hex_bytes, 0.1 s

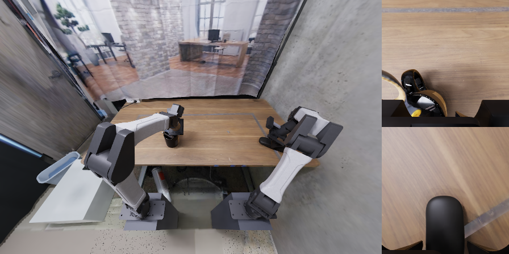R 546 597 412, -27 95 15, 52 1 85, 73. L -93 542 441, 0 82 57, 100 0 -1, 37. Camera 634, -1 73 69, 100 1 0

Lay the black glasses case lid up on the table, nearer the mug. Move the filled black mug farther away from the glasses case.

7FC7FD80180080080002680080080080080080082F
